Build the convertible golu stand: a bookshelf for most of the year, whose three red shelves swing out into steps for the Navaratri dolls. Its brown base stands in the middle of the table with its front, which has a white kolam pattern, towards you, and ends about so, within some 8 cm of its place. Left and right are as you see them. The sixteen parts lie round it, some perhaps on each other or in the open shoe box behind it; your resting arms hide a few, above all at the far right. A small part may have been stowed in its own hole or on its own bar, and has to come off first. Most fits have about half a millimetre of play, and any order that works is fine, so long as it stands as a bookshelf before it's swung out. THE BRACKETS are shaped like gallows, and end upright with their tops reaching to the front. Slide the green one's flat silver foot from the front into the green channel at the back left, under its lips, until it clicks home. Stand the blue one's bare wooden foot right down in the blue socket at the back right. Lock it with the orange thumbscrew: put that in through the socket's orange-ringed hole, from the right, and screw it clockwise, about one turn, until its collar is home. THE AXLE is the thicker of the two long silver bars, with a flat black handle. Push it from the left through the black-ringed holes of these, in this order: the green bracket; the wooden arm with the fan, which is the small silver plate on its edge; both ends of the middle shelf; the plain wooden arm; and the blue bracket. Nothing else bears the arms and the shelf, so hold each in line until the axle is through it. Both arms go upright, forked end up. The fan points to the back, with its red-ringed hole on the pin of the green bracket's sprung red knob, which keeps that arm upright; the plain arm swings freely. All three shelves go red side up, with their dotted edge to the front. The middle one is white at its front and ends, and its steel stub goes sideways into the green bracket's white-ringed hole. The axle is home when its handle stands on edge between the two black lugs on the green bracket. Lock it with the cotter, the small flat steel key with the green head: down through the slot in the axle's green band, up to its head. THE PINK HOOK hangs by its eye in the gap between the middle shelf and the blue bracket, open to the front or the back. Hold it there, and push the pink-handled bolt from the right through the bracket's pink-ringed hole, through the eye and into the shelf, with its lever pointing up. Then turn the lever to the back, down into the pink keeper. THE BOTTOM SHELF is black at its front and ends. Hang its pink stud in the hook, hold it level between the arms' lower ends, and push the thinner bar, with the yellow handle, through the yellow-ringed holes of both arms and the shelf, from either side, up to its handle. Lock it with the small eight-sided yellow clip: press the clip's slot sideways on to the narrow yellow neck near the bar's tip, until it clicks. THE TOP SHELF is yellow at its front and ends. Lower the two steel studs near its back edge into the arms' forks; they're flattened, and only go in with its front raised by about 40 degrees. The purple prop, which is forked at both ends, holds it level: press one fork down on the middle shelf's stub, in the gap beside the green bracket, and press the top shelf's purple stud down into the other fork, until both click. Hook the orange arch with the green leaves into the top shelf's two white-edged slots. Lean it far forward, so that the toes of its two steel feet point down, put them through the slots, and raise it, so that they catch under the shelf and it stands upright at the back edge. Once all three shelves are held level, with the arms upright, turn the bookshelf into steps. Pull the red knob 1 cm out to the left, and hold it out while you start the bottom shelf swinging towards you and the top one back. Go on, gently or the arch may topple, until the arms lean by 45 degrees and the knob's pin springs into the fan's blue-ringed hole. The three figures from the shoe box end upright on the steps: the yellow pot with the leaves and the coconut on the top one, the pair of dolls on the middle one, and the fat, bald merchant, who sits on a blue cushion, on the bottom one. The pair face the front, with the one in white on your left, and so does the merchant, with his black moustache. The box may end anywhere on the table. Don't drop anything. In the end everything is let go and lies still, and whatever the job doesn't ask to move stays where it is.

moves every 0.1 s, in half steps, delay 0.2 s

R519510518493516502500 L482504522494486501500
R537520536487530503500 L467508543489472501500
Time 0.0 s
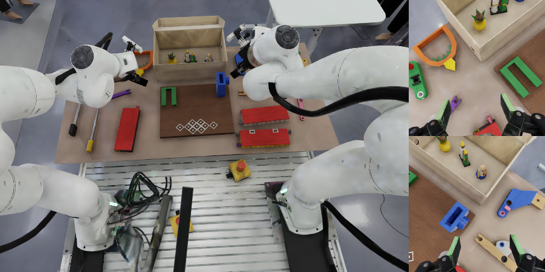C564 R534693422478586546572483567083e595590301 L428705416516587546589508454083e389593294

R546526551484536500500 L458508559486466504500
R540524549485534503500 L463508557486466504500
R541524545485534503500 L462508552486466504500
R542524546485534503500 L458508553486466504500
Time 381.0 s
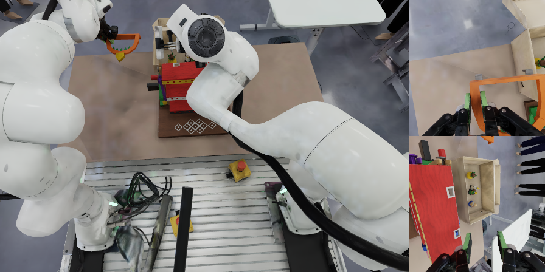C564 R493641402492569572494427569048e577602267 L401684448499595532600500501017e412598311

R489496509526500503495 L561468480491502498490
R494496508516500503500 L534480487494500501490
R493500505516500503494 L536480488494500501490
R489494507520500504494 L547478487493502499490
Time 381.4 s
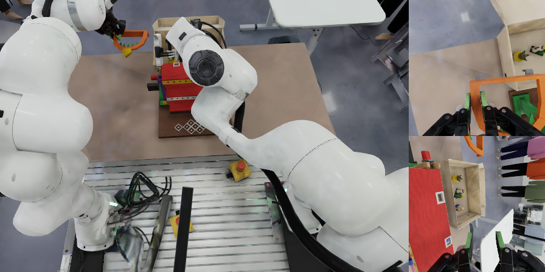C564 R491641404490555583495417555042e572607261 L412676444500596527600500499017e416598307

R488496511527500502500 L568466484490502499490
R492500506517500501500 L539478491494500501490
R489496504516498503494 L533482491494500501490
R491492505520498504494 L543480489493502499490
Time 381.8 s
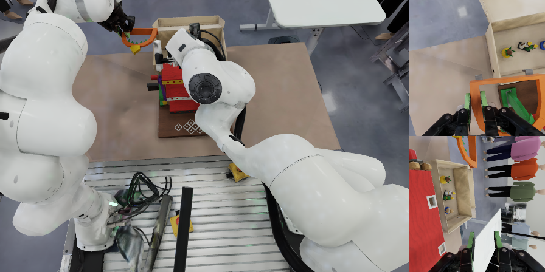C564 R490641406490543590496410542036e566614256 L422671441501598522600499498017e418599306

R489496509527500505495 L568466484490502499490
R492500506516500503500 L539478491494500501490
R492498501 L530482492494500501490
R495496496 L544480487493502499490
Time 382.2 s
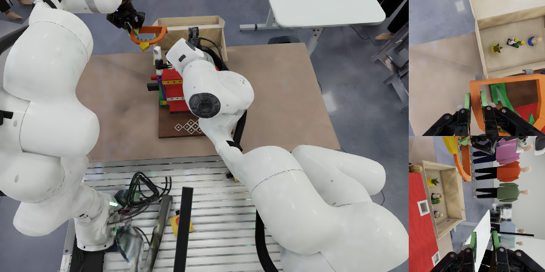C564 R489640408489529595498404529029e559621252 L432666439502598517600499497017e419599307

R494498495 L571466484490502499490
R495498496 L540476492
R495498496 L531480494494500501490e493500515
R497500497 L545478490493502499490e496502517
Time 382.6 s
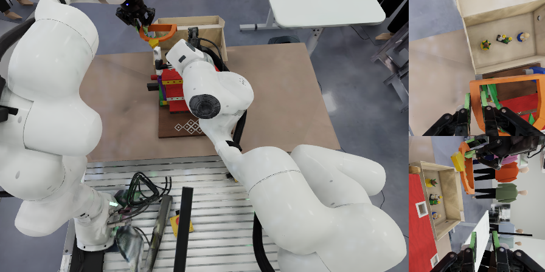C564 R489640408489529595498404529029e558622252 L442661436502599513600499495017e420600309

L562468484493502499490
L536476491
L528488495496500499490
L528488495494500498490
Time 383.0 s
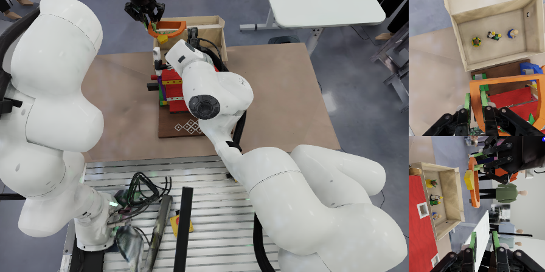C564 R488640407488529595498404529029e558622252 L451656434502600509600498494017e421601312

L531484494
L525486495496500502490
L519492495
L511492499
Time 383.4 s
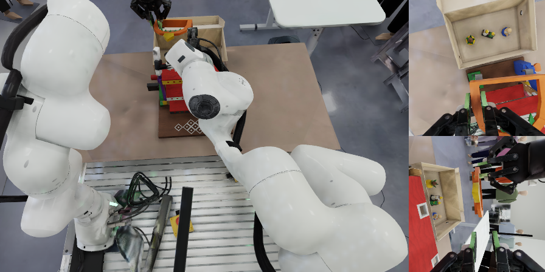C564 R488640407488529595498404529029e558622252 L457653433503600506600497494017e423603314

L511492499
L513494497497500500490
L513494497
L514494499e501504511
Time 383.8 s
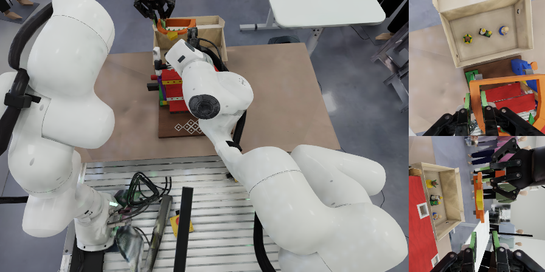C564 R488640407488529595498404529029e558622252 L460652432503600505600498494017e424604315

L508494499
hold
L496498499
hold
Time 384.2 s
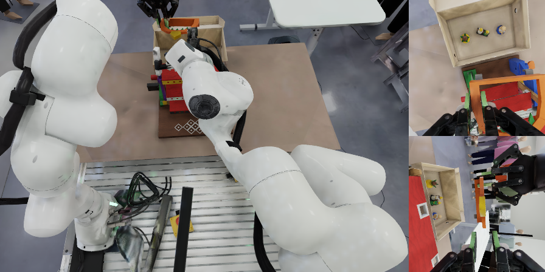C564 R488640407488529595498404529029e558622252 L462651432502600504600498494017e425605316

hold
hold
hold
hold
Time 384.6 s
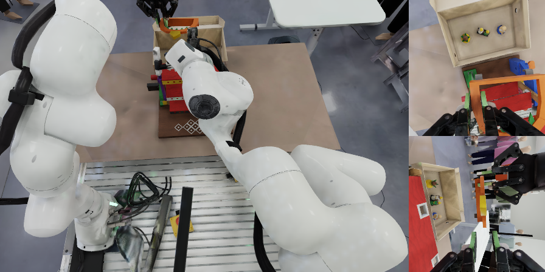C564 R488640407488529595498404529029e558622252 L462650432502600504600498494017e425605317

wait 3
R501506524502502501500
R500512544
R496510549
R494506539
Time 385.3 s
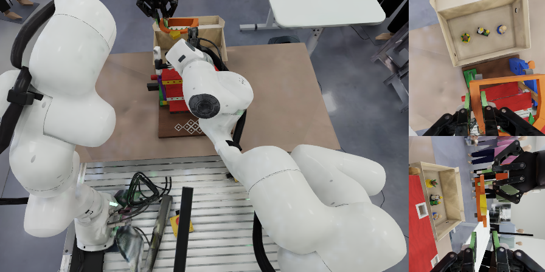C564 R489641409489529595499404529029e557621253 L462650431502600504600498494017e425604316

R494506523
R496508523
R497506526
R496502517
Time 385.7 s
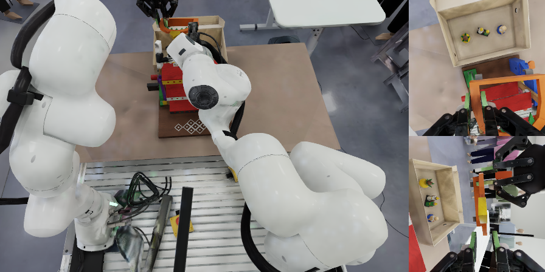C564 R488643417489529595499404529029e551620259 L462650431502600504600498494017e425604316

R495502512
R495502512
R496506517
R495504519
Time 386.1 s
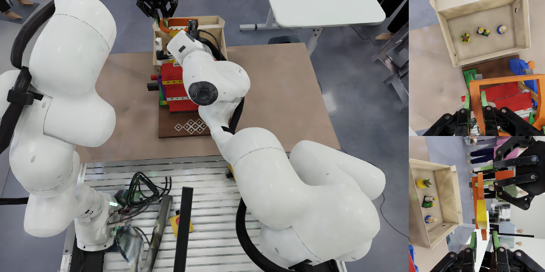C564 R488643420489529595499404529029e549620261 L462650431502600504600498494017e425604316

R497502513
R498500506503500500471
R499500502503500500471
R499500502503500500473
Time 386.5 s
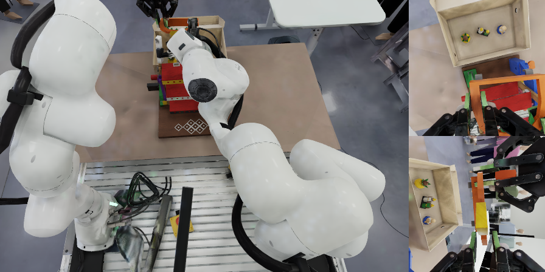C564 R488644422489529595499404529028e547620264 L462650431502600504600498494017e425604316

R500500503500500500483
R500500503500500500491
R499500502500500500491
R499500502500500500491
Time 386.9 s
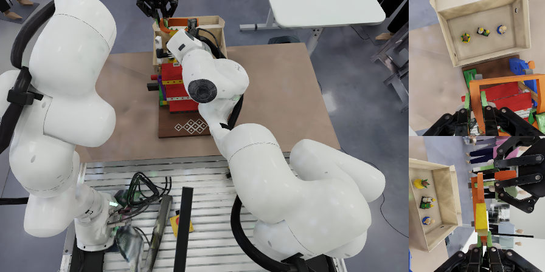C564 R488644422489528595499404528009e546620264 L462650432502600504600498494017e425604316

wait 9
L500500500
L500500500500500500514
L500500500500500500512
L500500500500500500512
L497500503500500500505
L496502505
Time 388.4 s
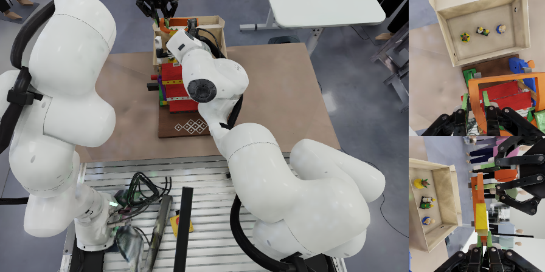C564 R487644423489528595499404528009e546620264 L462650431503600503600498494026e425604316

L497502503
hold
hold
hold
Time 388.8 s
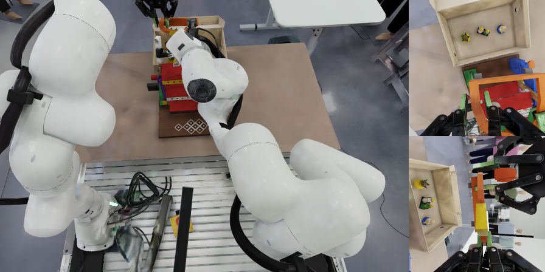C564 R487644423489528595499404528009e546620264 L462651431503600503600498494029e424604317

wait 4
L498470499
L497440497
R510498472496496502491 L490454487494508492500
R521494444490494502491 L484492482487516484500
R521496437489494501491 L486518486488516483500
R523496438489494501491 L485516487490514484500
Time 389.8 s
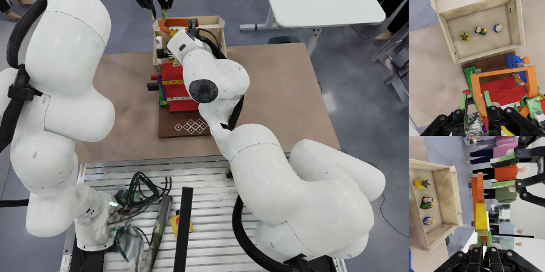C564 R488643420487529595499404529009e549619262 L461643430506600501599494490029e423604319

R522492443492494501491 L491520480488518483500
R521496447492494501491 L488524483488514483500
R519496440489494501491 L483522486488514483500
R520492441489494501491 L487522481490518481500
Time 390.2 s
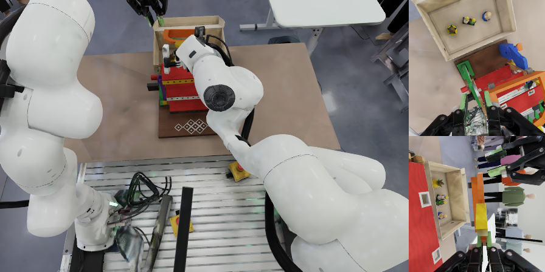C564 R493642407483536592499407536009e565615255 L458647427518598491596481479029e417602319

R524492447490496502491 L488524483490516484500e469492506
R522494440490494502491 L487522484493514481500
R524490440492494501491 L487522481494516479500
R521490444492494501491 L486524483494514482500
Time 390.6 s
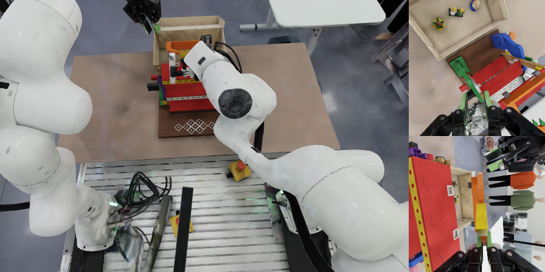C564 R496642396479543588498410544009e582613251 L455652424528594482590467470029e412601320

R511494468 L486528483494514479505
R504498498 L485528477495518472505
R501498511 L478538474494520466505
R497496503 L474536475497518466500
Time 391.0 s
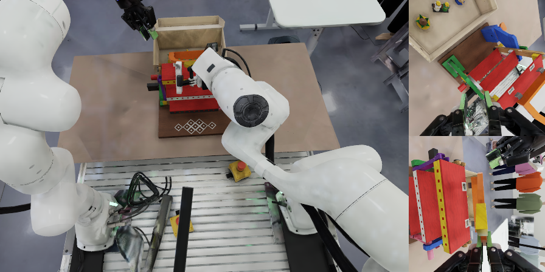C564 R500641387476547585496412548009e594615248 L452657421539588474580453462032e407599320

R497496497 L482532475501516467500
R498496499 L483534473503516466500
L479534475503514466500
L478536476503514466500
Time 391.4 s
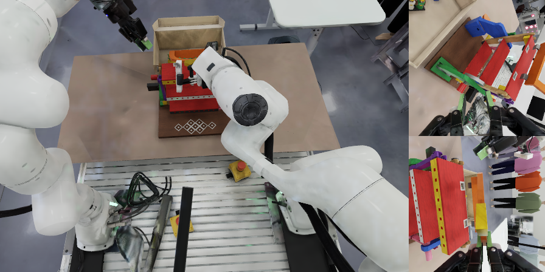C564 R499641388476547585497412548009e592615248 L447664416556576467561436453035e401598320

L482536475505514465500
L482538477508512465500
L487538481511508465505
L490540487513504466505
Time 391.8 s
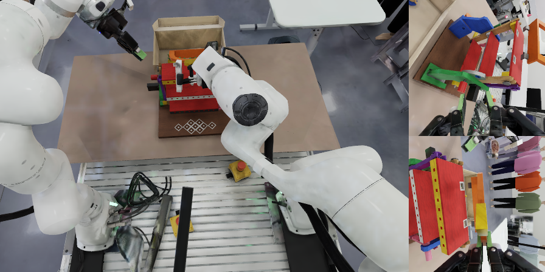C564 R500641388476547585497412548009e592615248 L442671411570562464538425446035e398598321

L496542492514502470500e494504513
L501536496513502475500e500506516
L503526497511502481500
L504514498505502488500
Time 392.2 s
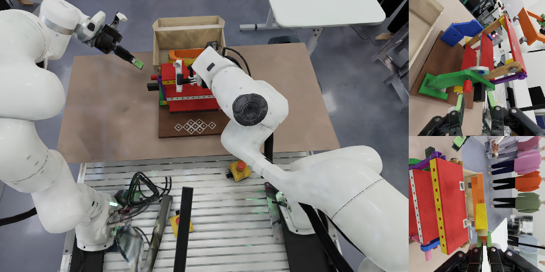C564 R500641388476547585497412547009e592615247 L440679409581548467519424437040e398599323

L504514498505502491500
L501512498506502490500
L501516496505500488500
L503514497503500490500
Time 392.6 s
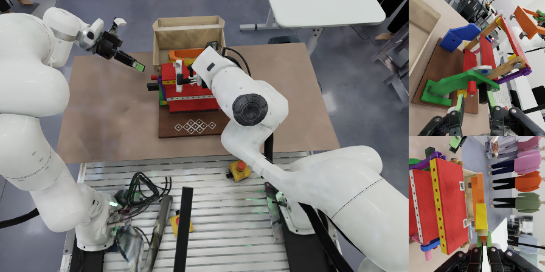C564 R500641388476547585497412547009e592615247 L440683409585542469511427433040e399600326

L504512498505502491500
L503512497505502491500
L501510496504502493500
L503504497
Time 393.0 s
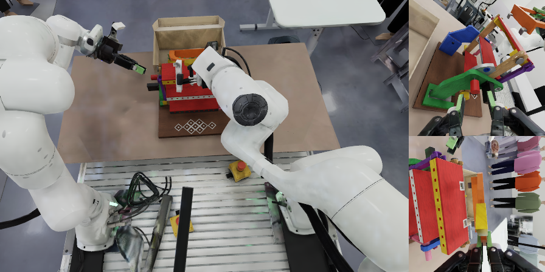C564 R500641388476547585497412547009e592615247 L440686409588537470506429430040e400601328

hold
hold
hold
hold
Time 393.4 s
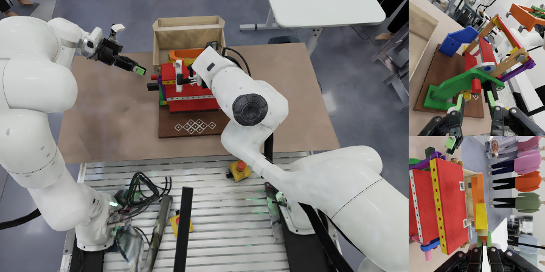C564 R500641388476547585497412547009e592615247 L441687409589535470504430429040e401602329

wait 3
R500506500
R498512499
R498510499
R498510499
R501512498
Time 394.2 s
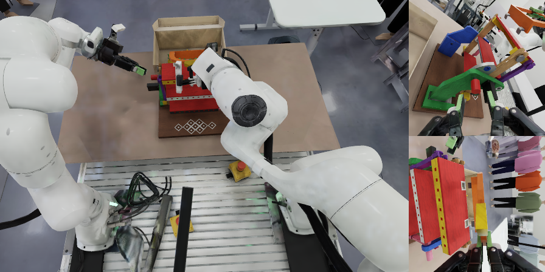C564 R499642387476547585497412548009e592615247 L441687409589535470504430429040e401602329

R501512498
R501510498497500500491
R498510499
R498510499
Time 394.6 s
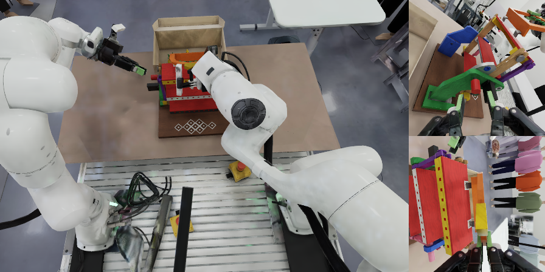C564 R500644387476547585497412548009e592615247 L441687409589535470504430429040e401602329

R497512497497498500491
R498518499493498499491
R498518499493498499491
R500500500500500500491
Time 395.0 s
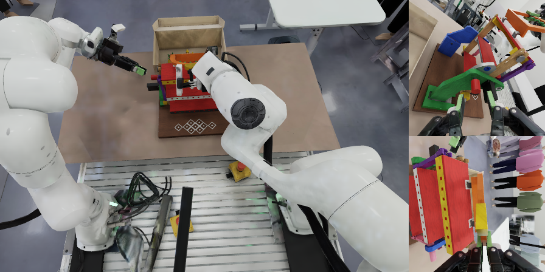C564 R500645387476548585497413549009e592615247 L441687409589535470504430429040e401602329

R500500500500500500491
hold
hold
hold
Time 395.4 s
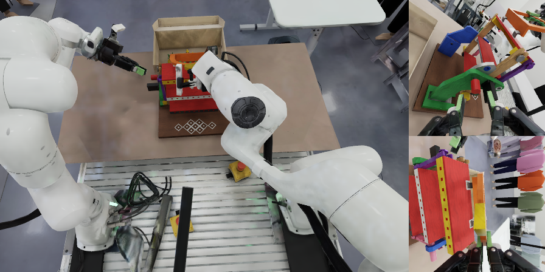C564 R500645387476548584497413549009e592615248 L441687409589535470504430429040e401602329

hold
R499494502
R499484502
R499486502
hold
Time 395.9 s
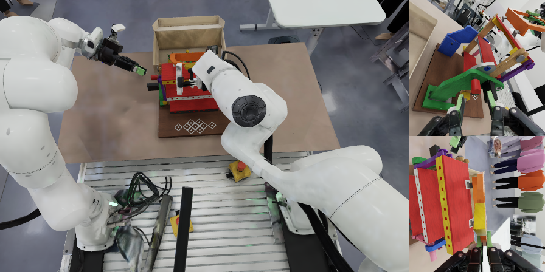C564 R500644387476549584497413549009e592614248 L441687409589535470504430429040e401602329

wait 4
R500504500
R498506499497500500491
R497508497
R497508497
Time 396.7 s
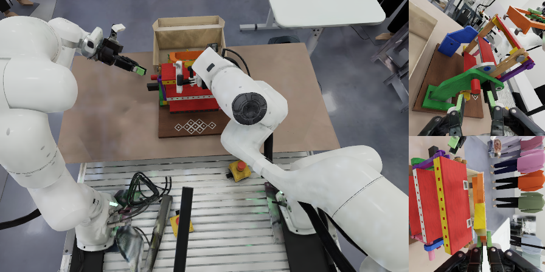C564 R500643388476549584497413550009e593614248 L441687409589535470504430429040e401602329

hold
hold
hold
hold
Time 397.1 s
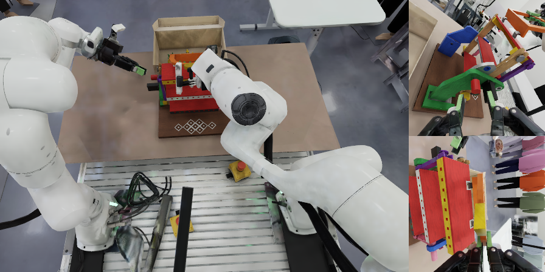C564 R499645387476550583497414551009e593614249 L441687409589535470504430429040e401602329

R498504499
R500510497497498500491
R501514498496498499491
R501514498493498499491
R498506499
hold
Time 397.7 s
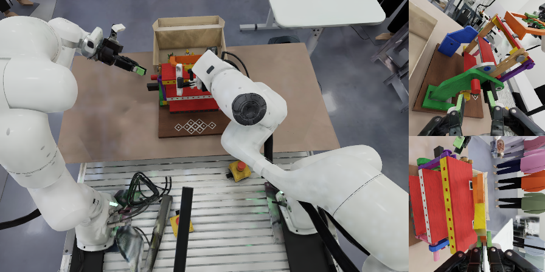C564 R499647387476551582496415552009e593613249 L441687409589535470504430429040e401602329

hold
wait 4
R501498506490500499491
R499496510483500499491
R498494512483500499491
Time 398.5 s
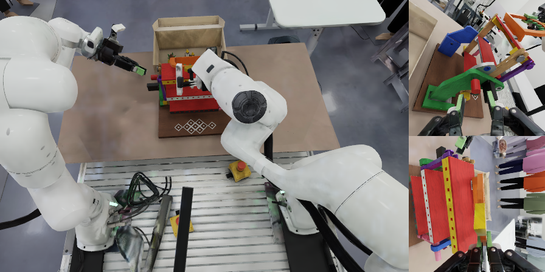C564 R499647387476553581496416554009e594612251 L441687409589535470504430429040e401602329

R498494509483500499491
R501496508483500499491
R498494509483498499491
R498494512483498499491
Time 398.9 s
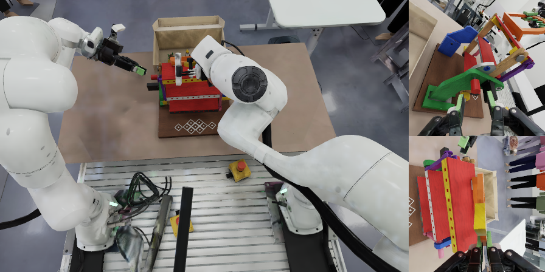C564 R499646389476563574496423564009e595607257 L441687409589535470504430429040e401602329

R499496510483500499491
R499496507483500499491
R497496510483500499491
R498496512481500497491
